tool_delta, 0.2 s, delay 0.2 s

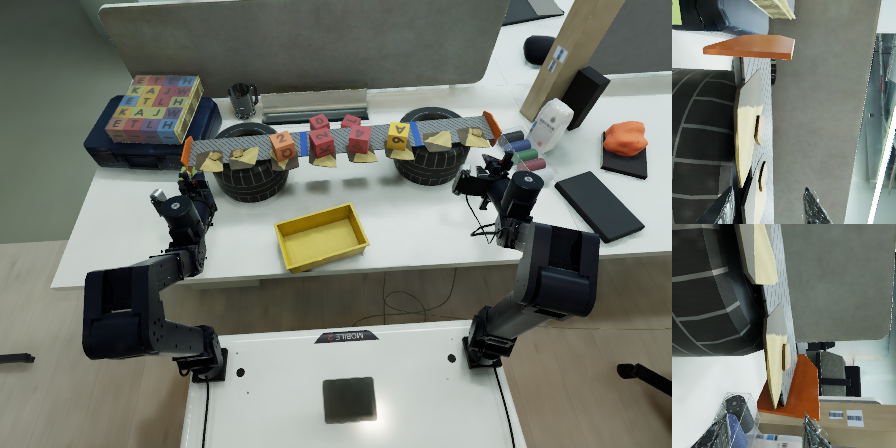R 346 691 623, -11 19 97, 13 -97 21, 33. L -339 679 576, -10 13 99, -2 -99 13, 33. Camera 858, -2 84 55, 100 3 0

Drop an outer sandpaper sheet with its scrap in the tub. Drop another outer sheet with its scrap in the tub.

R494514513495500488499 L500500500500500500499
